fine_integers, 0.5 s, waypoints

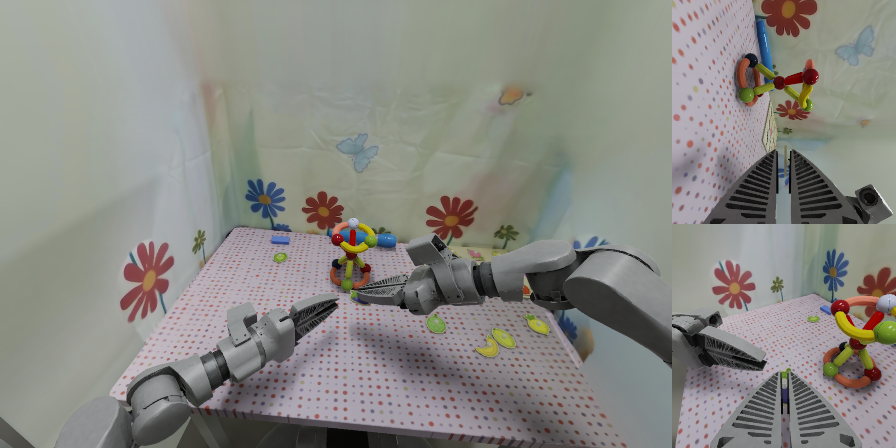R 309 -38 133, 39 74 -55, 86 -51 -8, 7. L 296 35 116, 64 -76 -10, 6 -7 100, 15. Base. Camera -116 25 587, 84 0 -54, 0 -100 0
30903,-3829,13338,-20931,-11298,-10708,702,29638,3481,11616,15923,5781,5258,1521,0,0,0

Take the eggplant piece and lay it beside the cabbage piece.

30454,-3146,13393,-20931,-11289,-10691,79,29160,3066,11686,15934,5757,5248,1632,-22,-2,2
